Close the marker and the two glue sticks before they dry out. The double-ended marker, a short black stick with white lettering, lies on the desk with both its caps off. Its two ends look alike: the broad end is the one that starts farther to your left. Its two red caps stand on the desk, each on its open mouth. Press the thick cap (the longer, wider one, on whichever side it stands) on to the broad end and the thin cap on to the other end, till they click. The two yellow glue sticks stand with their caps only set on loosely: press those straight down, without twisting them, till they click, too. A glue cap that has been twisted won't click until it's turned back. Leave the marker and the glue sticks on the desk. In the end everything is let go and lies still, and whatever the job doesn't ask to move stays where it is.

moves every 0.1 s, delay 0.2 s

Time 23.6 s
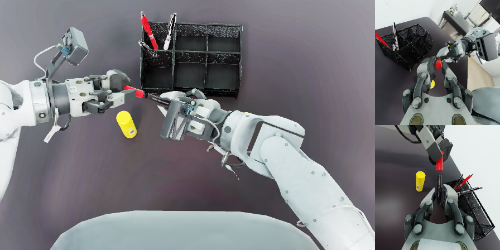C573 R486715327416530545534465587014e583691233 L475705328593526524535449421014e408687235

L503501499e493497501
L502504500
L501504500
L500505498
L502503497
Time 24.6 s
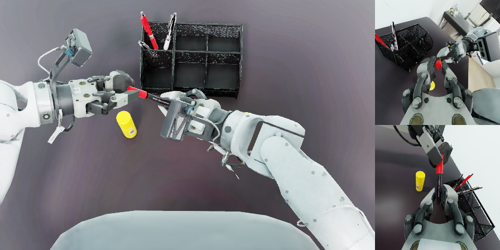C573 R486715327416530545534465587014e583691233 L476706328593526525535449422014e407687235

L503503497
L503503497
L503503497
L503503497
L503503497
L502502497
L502502498
L502502498
L502502498
L502502498
L502502498
L502502498
L502502498500501499524
L502502498500501499524
L502502498499500500520
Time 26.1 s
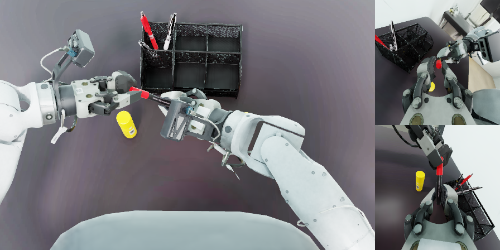C573 R486715327416530546534465587014e583691233 L477707328593526525535449421016e406686235

R502502500 L499499501500500500505
R502502500
R502502500 L498499501
R502502500 L499499501
R502502500 L488494500
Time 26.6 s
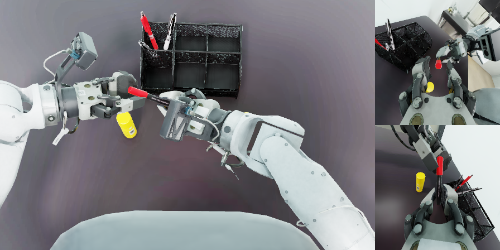C573 R485714327416530545534464587014e583691233 L478707327594526523534448421037e405686235

L478488499
R505496505495501501490 L484493492503499503500
R508490510491503503490 L497501484507499506500
R511482517490505504490 L514509480507500506500
R512481517488505505490 L522513482507499505500
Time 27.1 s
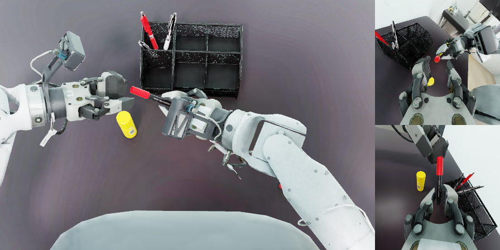C573 R488713328416532545537471589014e583691233 L474706324593529524536454419037e403686232

R511482515490505504490 L524512485505500503500e505506484
R511483516490505504490 L524512485504501504500e502503489
R511482516489505505490 L526514485505502507500
R511482516491505504490 L525511485504502506500
R511483515490505504490 L526509486503502506509
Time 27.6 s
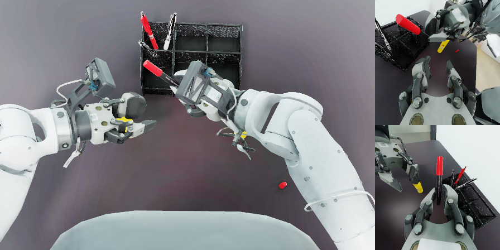C573 R493705335418535545546494589014e581690237 L485713316590535527539466414037e405689224

R511483515488505505490 L528511486503503508509
R510484515490505504490 L528509487503503507506e502501502
R509485514490505504490 L528509487503504508500e502500505
R509484513488505504490 L528510487503505510500
R509485513490505504490 L527507489502504508500
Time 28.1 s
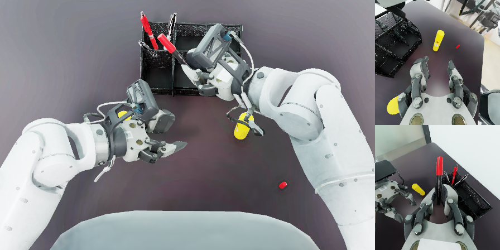C573 R498699341419537545553515584014e580688242 L498719309585546524538476411045e410691223

R508484513490505504490 L528506489502504508500
R508486512488505504490 L530508488502505510500
R507485511490504504490 L528505489502505508500
R506485510490505505490 L528505490502505509500
R506485510488506505490 L530508490501505511500
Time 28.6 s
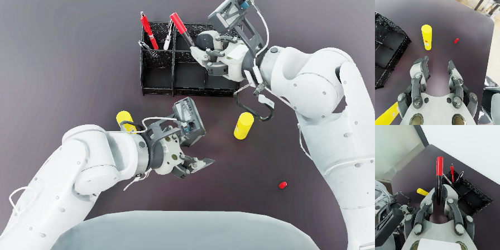C573 R503691347420541544558537572014e578685247 L514724301577561519533486407045e417693228

R505487509490504504490 L527505491501505508500
R504487509490504504490 L526505491501505508500
R505487509487505505490 L528509490501505511500
R503487507490504504490 L527505491501505509500
R503487507490505504490 L526505492501504509500
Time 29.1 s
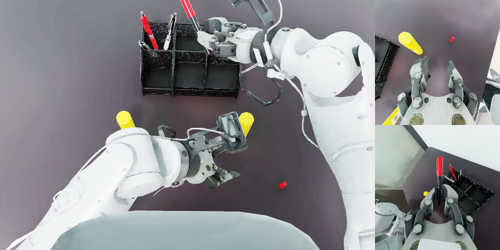C573 R505686350420544541560554559014e576682252 L526729296568572513527492404045e427693233

R503488506489505504490 L525507492501504509500
R503488507491504504490 L526505490501505508500
R502492505495502503490 L513503497501502505500
R501494504495502502490 L511502498500501504500
R502495503495502502490 L511504498500501505500
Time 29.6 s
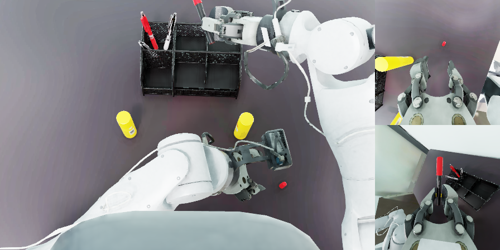C573 R507681353420545540560567544014e575679256 L538732291557581510521497402045e439692239

R501493503496502502490 L513502496501502504500
R501495503496502502490 L510502498501502503500
R500496503496501501490e506493504 L507502499500501503500
R501497502497501501490e508493504 L506501500
R503498503498502500490 L506501500500501502500
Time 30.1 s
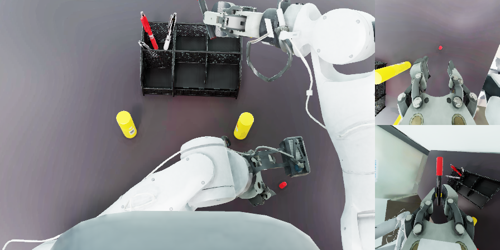C573 R507679354420545539559572538014e574678257 L542734289552585509518499402045e444690241

R502498502498502501490 L505501499500501503500e503495510
R501497502498501501490 L505501499e502494511
R501497502 L504501501
R500498502 L501501502
Re504497502 L500499502
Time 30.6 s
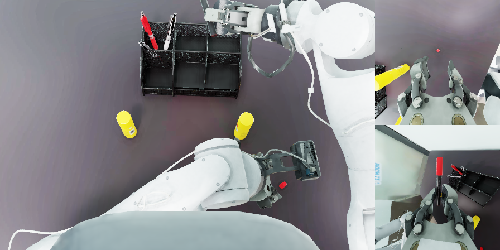C573 R508678354420546539559573534014e576676258 L545734288550586508516500401045e446689244

Re504497501 L500499502
L500499502
L500499502
L500499502
L500499502
